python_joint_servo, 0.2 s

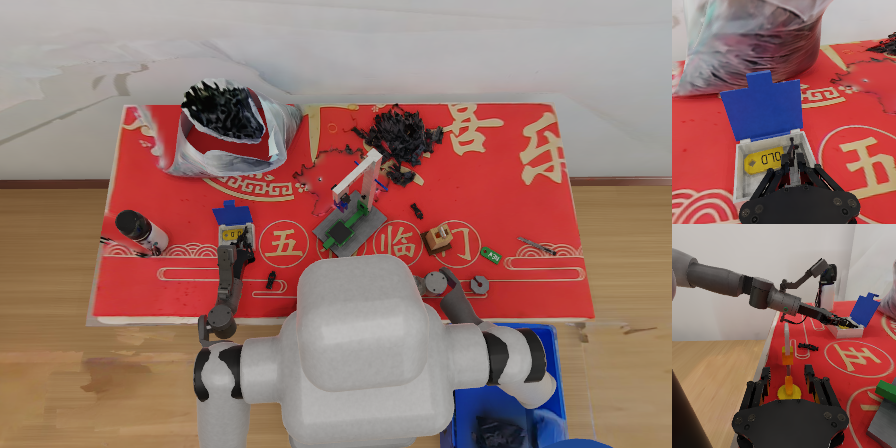R joints -14 28 -30 -88 17 -28 60, 186 33 79, -1 100 0, 100 1 0, 44. L joints 41 11 -10 -110 -12 0 -14, 354 292 41, 93 -11 -34, -12 -99 1, 10. Camera 0 44 1200, 32 -1 -95, -5 -100 0
right.servo_j([-0.248, 0.482, -0.527, -1.544, 0.290, -0.483, 1.042])
right.gripper.move(0.044)
left.servo_j([0.717, 0.189, -0.183, -1.920, -0.213, 0.007, -0.239])
left.gripper.move(0.010)

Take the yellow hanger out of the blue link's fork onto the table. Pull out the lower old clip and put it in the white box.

right.servo_j([-0.262, 0.489, -0.517, -1.566, 0.297, -0.484, 1.021])
right.gripper.move(0.032)
left.servo_j([0.717, 0.186, -0.182, -1.920, -0.212, 0.007, -0.237])
left.gripper.move(0.035)
